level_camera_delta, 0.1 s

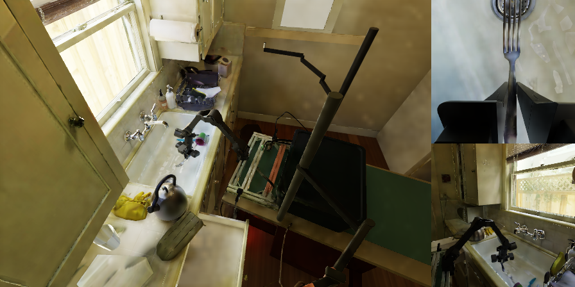R -210 1164 936, -17 94 -29, -80 4 59, 9. Camera 1250, 0 73 68, 100 0 0

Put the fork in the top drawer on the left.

R507462457499496498491
